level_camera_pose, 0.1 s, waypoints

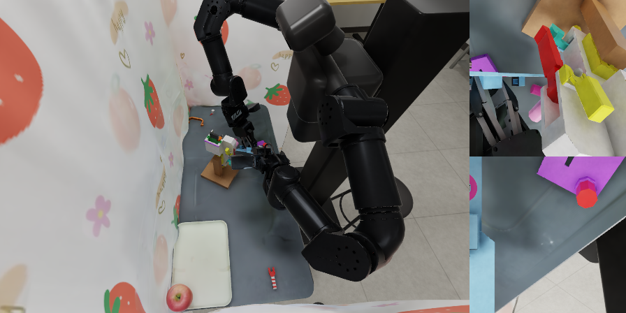R 75 816 609, 40 83 -39, 65 -56 -52, 30. L 83 748 522, -19 71 68, -2 -70 72, 13. Camera 956, 0 83 56, 100 0 0
R519704402540583461565444448030 L521687381481571568498430572013

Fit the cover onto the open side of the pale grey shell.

R518704403539584461566445448000
